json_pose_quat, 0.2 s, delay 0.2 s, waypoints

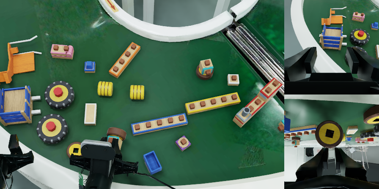R 300 164 87, 86 7 -50, -7 100 1, 14. L 223 403 174, 79 33 -52, 40 -92 1, 52. Camera 10 22 1019, 42 9 -90, 20 -98 0
{"right": {"position": [0.300, 0.164, 0.087], "rotation": [0.499, -0.029, 0.866, 0.023], "gripper": 0.014}, "left": {"position": [0.223, 0.403, 0.174], "rotation": [0.093, -0.854, -0.179, -0.480], "gripper": 0.052}}

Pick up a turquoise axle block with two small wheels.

{"right": {"position": [0.302, 0.163, 0.091], "rotation": [0.500, -0.032, 0.865, 0.022], "gripper": 0.000}, "left": {"position": [0.223, 0.403, 0.173], "rotation": [0.092, -0.856, -0.179, -0.476], "gripper": 0.051}}
